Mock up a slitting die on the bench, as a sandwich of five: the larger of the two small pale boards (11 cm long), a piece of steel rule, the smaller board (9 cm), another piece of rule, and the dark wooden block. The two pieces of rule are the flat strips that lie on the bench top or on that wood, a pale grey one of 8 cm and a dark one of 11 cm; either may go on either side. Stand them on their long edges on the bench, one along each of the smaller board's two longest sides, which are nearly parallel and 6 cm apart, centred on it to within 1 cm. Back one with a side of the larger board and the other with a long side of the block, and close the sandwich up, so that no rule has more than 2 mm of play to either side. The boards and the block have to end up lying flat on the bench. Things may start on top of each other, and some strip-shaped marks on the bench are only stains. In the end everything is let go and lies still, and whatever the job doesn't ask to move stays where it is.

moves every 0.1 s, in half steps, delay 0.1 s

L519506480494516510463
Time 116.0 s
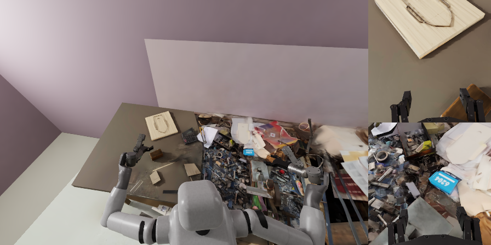C548 R638737377455557569584499555072e633717262 L420745412514561578598503480072e392728289

L539510461485532520463
L557512439482540527474
L571514426484544526493e470424488
L578520418485546525500e474428488
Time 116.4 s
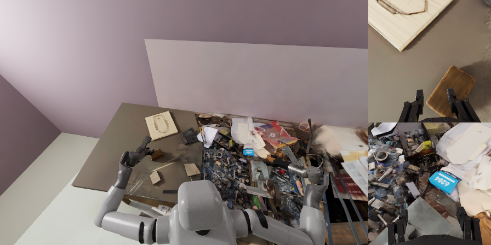C548 R638737377455557569584499555072e633717262 L431748401524573564588513453036e389719288

L574520418486544527500
L583520418487546524500
L584518417488546521500
L582518416487546519500
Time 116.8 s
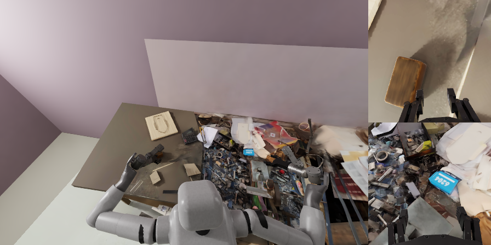C548 R638737377455557569584499555072e633717262 L447753384529583548565520427036e386711288

L582518416489546519500
L583518418490546520500
L586518416488548521500
L586516416486552522500e518468565
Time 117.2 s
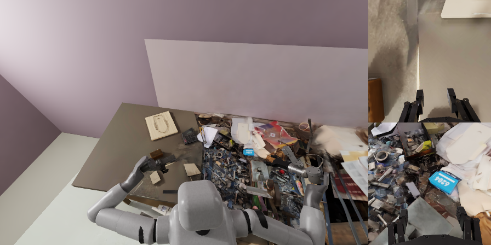C548 R638737377455557569584499555072e633717262 L463757367529591531534520408036e388707295

L584518417487554524500e526460576
L579518420491556527500
L582518416489558528500
L580518417489560528500
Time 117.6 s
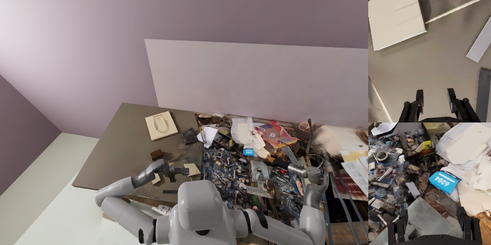C548 R638737377455557569584499555072e633717262 L480761350520597512494513401036e396699312

L579518420490562529500e593428606
L564516434492554529500e603420595
L545512456497544530500
L523506478500522518500
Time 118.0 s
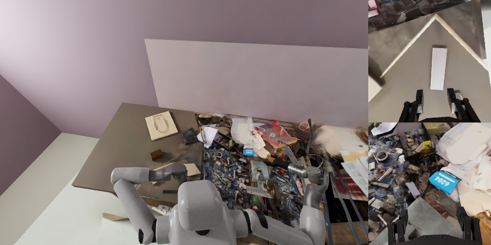C548 R638737377455557569584499555072e633717262 L493764336503600500456501410036e411689329

L508500494501508506500
hold
hold
hold
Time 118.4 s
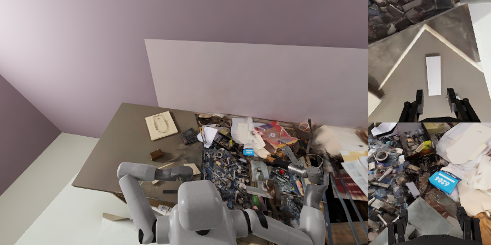C548 R638737377455557569584499555072e633717262 L494764335500600501453500412036e417686333

hold
L500506500
L502512499
L502516499
L501514497e506482499
L501514497e507476501
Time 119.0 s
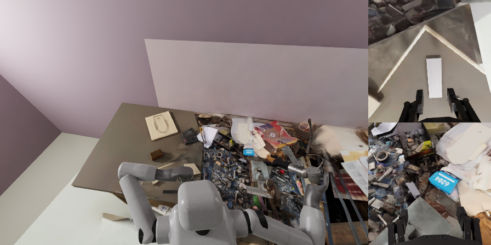C548 R638737377455557569584499555072e633717262 L495767334500600500453500412036e418686333

L498512505
L500516500
L502514499
L501514497e509482500
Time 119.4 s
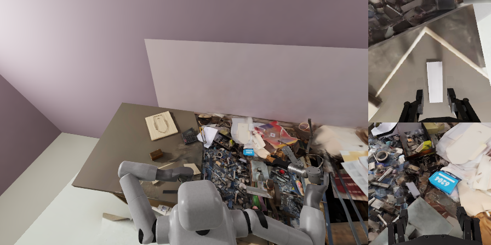C548 R638737377455557569584499555072e633717262 L494769335500600501452501412036e419684333

L501514497e510478502
L499514503
L500512500
L499510498
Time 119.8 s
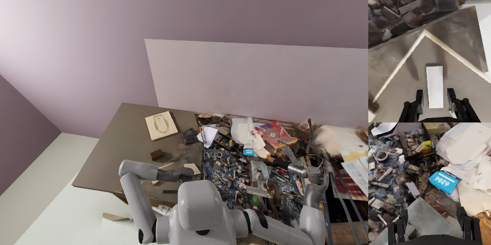C548 R638737377455557569584499555072e633717262 L495772334500600501453501412036e420682334

L500510500
L502510499e507486501
L502510499e510482502
L497508504
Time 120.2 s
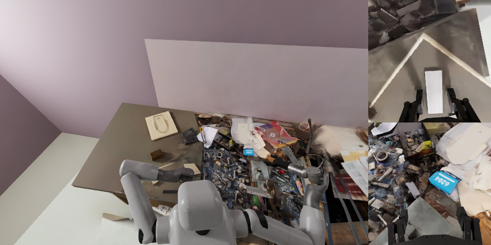C548 R638737377455557569584499555072e633717262 L495774334500600501453500412036e421682334

L498510501
L500500500
hold
L500498500
hold
L500502500500500500494
L500506500500500500494
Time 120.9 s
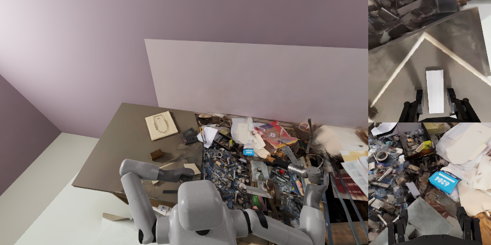C548 R638737377455557569584499555072e633717262 L495774334500600501453501412034e422681334

L500506500500500500488
L500504500500500500488e502492499
L500502500500500500488e502492499
L498502501500502500488
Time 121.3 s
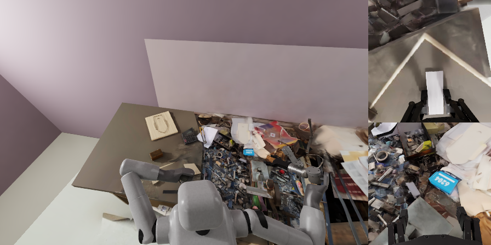C548 R638737377455557569584499555072e633717262 L495774334500600501453501412023e422680334

L500502500498500501494
L500502500498500501494
L498502501500500500494
L498502501500500500504
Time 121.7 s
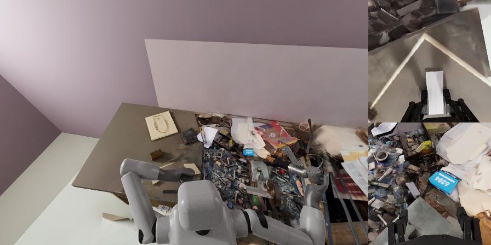C548 R638737377455557569584499555072e633717262 L495774334500600500452500412023e422679334

L498492501499502498500
L497480504500506496500
L495468522506514488500
L491462537510522484500
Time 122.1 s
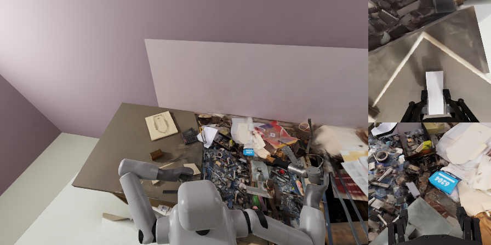C548 R638737377455557569584499555072e633717262 L495771336504600501447503415023e418677331

L483464561515528481500e444464447
L480468578521532479500e438476441
L476478589525536479500
L476486589524538477500
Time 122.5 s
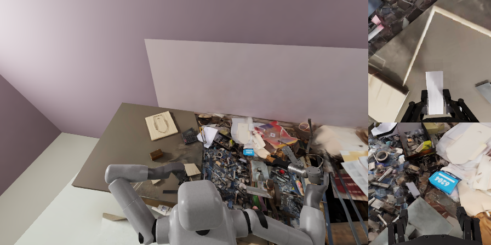C548 R638737377455557569584499555072e633717262 L493765351521597512429523434023e408673321

L476496585524540475500
L475502586524538475500
L479506568519538475500
L483506553516538474500
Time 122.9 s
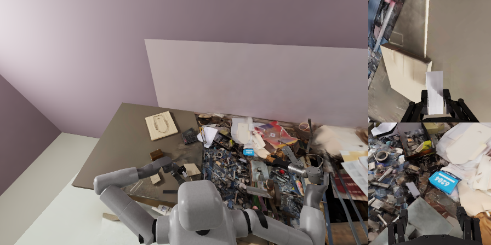C548 R638737377455557569584499555072e633717262 L490764367542589519419546464023e398678313

L487506528508520485500
L489506510
hold
hold
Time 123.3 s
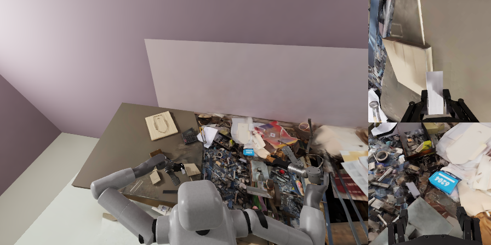C548 R638737377455557569584499555072e633717262 L488764371550585518419553473023e395682309

L504504500503500488500
L507506501507500477500
L506514499508498470500
L511514499509500464500
L510518497509500463500
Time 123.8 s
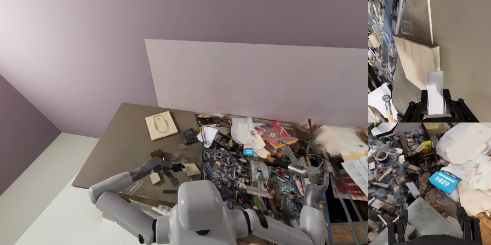C548 R638737377455557569584499555072e633717262 L491765372567571523432571479023e392687305

L506518499509498463500
L506520499507498468500
L504522500506498475500
L504520500503498488500
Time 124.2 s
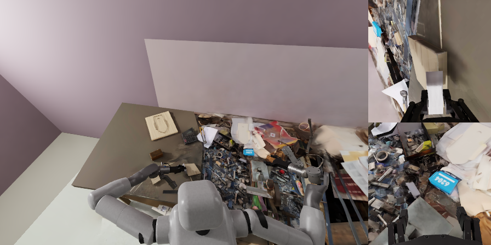C548 R638737377455557569584499555072e633717262 L493767372581551528451586485023e390693303

L502520499
L504512500
L505508502
L505500502500500500514
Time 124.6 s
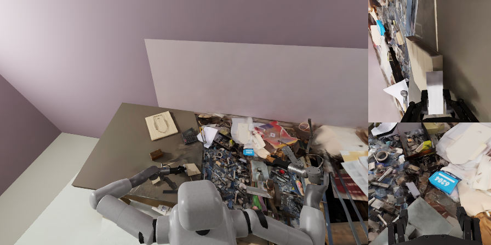C548 R638737377455557569584499555072e633717262 L494770372582550528453587484023e390695304

L503496501500500500505
L503500501494500516500
L502506499489500532500
L504504500488502539500
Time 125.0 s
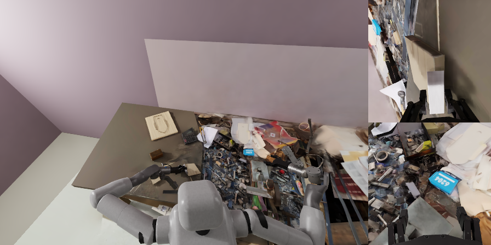C548 R638737377455557569584499555072e633717262 L494770373576559527444581480026e392693306

L504506500488502539500
L504506500488502539500e529476542
L504506500488502539500e536478547
L504502500490502538500
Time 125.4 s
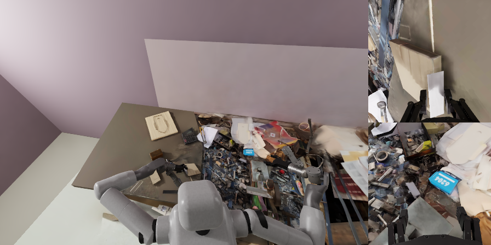C548 R638737377455557569584499555072e633717262 L495771373557580519425560473026e397687314

L504500500490502538500
L505498502493502523500
L504498503499502507500
hold
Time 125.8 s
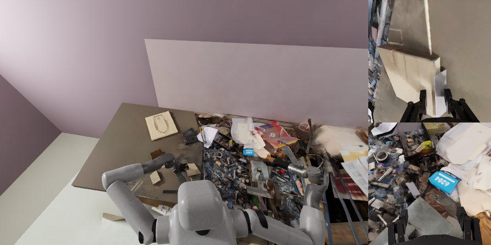C548 R638737377455557569584499555072e633717262 L495771373542589515415545471026e404682321

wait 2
L496486500
L493472499
L480458494499500503540
L467450491498498505540
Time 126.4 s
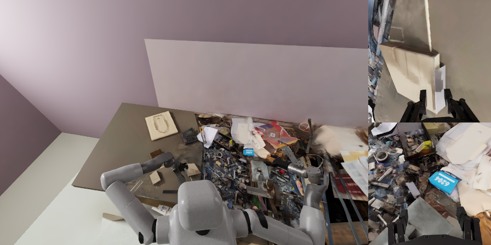C548 R638737377455557569584499555072e633717262 L493767372541590514415543471038e402680318

L438456486497496512534
L414464479495496518515
L397478474493492521505
L389488473492490524500
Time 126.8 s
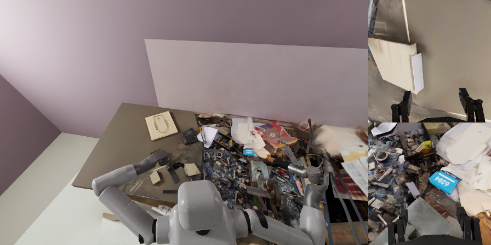C548 R638737377455557569584499555072e633717262 L476760368529595511411531466071e397677310

L386498471490490525500
L386500471490490525500
L388502470489490523500
L390504469489490523500
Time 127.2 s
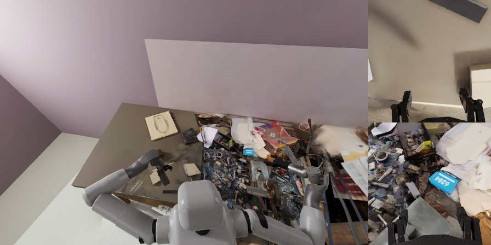C548 R638737377455557569584499555072e633717262 L452760361511599505410512458071e392677301

L406504476492490520500
L427502482495492513500
L462500490498496505500e496492482
L489500496e502488495
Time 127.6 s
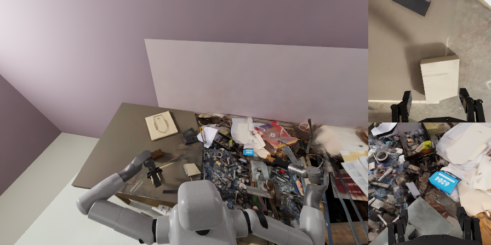C548 R638737377455557569584499555072e633717262 L437761357501600500412501453071e389678295

hold
hold
hold
L498516501
L496530500498498501500
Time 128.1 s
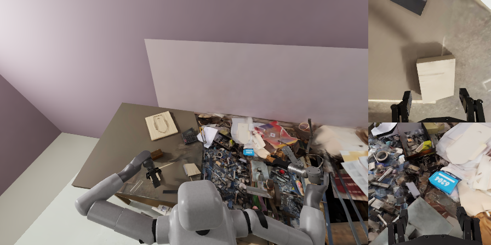C548 R638737377455557569584499555072e633717262 L437762358501600501412501453071e389677294

L496526495
L496522497
L496522500
L496522497
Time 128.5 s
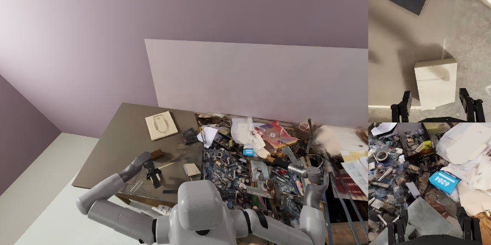C548 R638737377455557569584499555072e633717262 L437767357500600500412500453071e389678295

L496518497
L497516499
L499516498
L499516498
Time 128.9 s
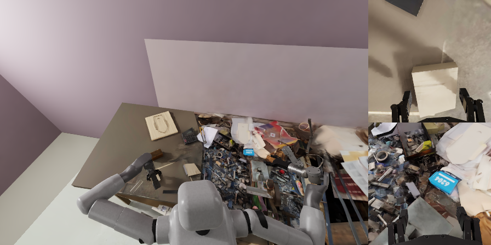C548 R638737377455557569584499555072e633717262 L436770357500600500412500452071e389679296

L499516498
L499510498500498500476
L499506498500498500476
L500502500500500500484
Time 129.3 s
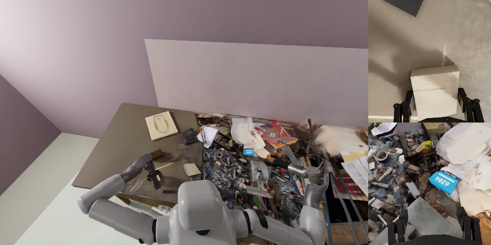C548 R638737377455557569584499555072e633717262 L436771357500600500412500452061e389679296

L500502500500500500488
L500502500500500500488
L499502498500500500488
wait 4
L500490500
L500478500
L509466505
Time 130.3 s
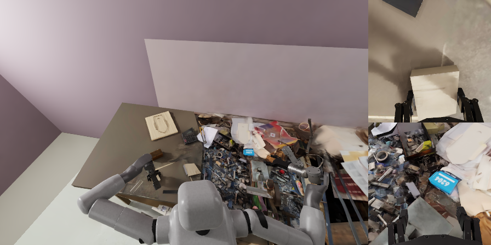C548 R638737377455557569584499555072e633717262 L436770357500600500412500452061e389679297

L519460507502502499490
L549470514503508501490
L574480520501510502490
L595490521500514500490
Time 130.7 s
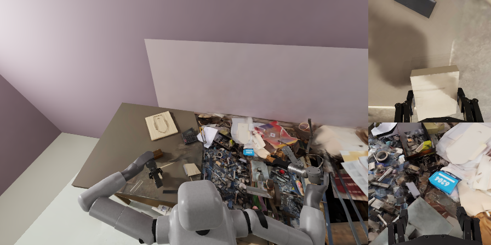C548 R638737377455557569584499555072e633717262 L445764359500600500411500455061e393675302

L601496525500514500490
L605500525500514500490e575460582
L608502526501514502490e584460577
L591506523501512502490
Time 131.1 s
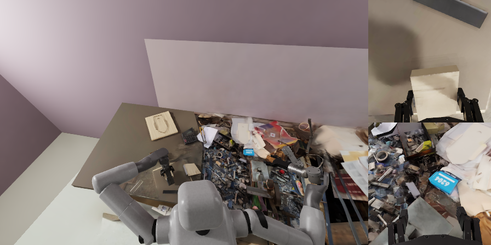C548 R638737377455557569584499555072e633717262 L466764364500600500407500463061e405669316

L584512522502512499490
L561516515500508500490
L546516509e552486530
L522510505e534484515
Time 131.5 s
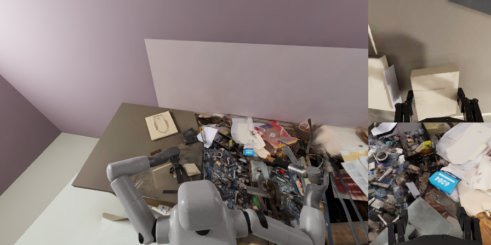C548 R638737377455557569584499555072e633717262 L479767366501600500405501468061e416667325

L503500505
L500498504
hold
hold
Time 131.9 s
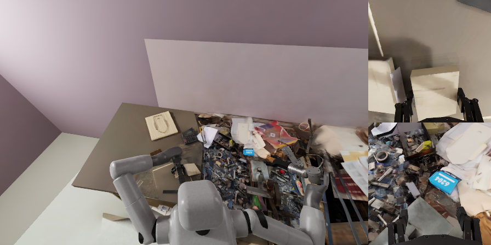C548 R638737377455557569584499555072e633717262 L480768367500600500405500469061e419665326

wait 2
L501506502
L501514502
L500514500
L499514498
L498514501
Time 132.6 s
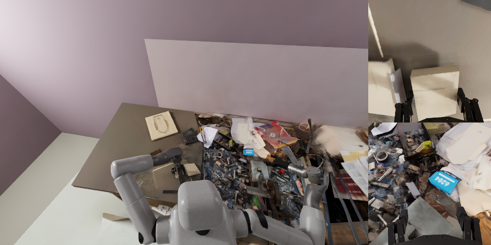C548 R638737377455557569584499555072e633717262 L480769367501600500405501469061e420666327

L499518498
L499512498
L499510498
L500508500
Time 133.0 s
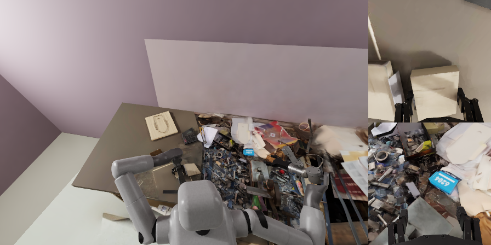C548 R638737377455557569584499555072e633717262 L480772367500600500405501469061e420667328

L499508498500502500514
L499504498500502500512
L499504498498500501510
L498502496
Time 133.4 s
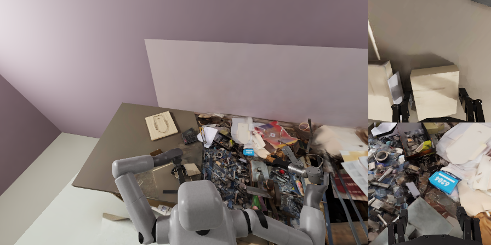C548 R638737377455557569584499555072e633717262 L480772367500600501405501469071e420667328

hold
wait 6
L500488500
L500476500
L501460502502498499500
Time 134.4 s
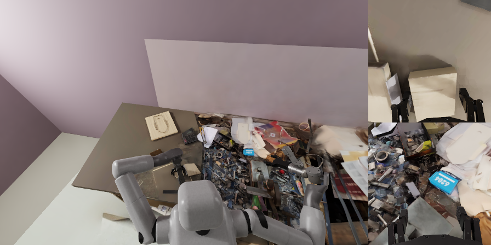C548 R638737377455557569584499555072e633717262 L480771367500600499405500469071e419666327

L500452500504494500500
L496460487504480498464
L491472473501466497464
L484488457497454499475e483478473
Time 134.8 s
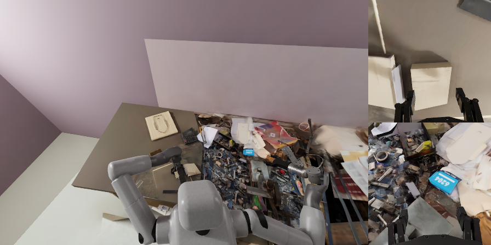C548 R638737377455557569584499555072e633717262 L479764363501600500411501455043e417663323

L481498447496448500493e480482472
L478502444496442500500
L478504442497436499500
L478504442498436501500
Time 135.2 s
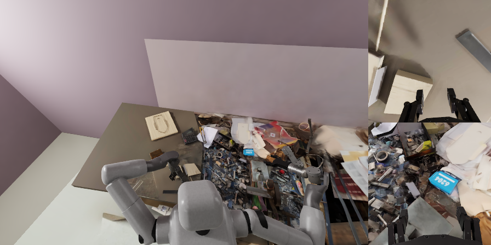C548 R638737377455557569584499555072e633717262 L475764352502600497438499422036e411662318

L478504440496436502500
L479504443497440504500
L480502445498444505500
L486502453500452504500e470534488
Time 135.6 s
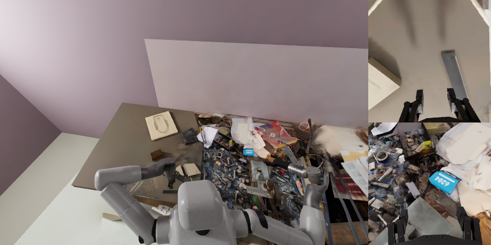C548 R638737377455557569584499555072e633717262 L470765340501600495479495402036e405665313

L489502463500456504500e474536492
L497502479501476502500
hold
hold
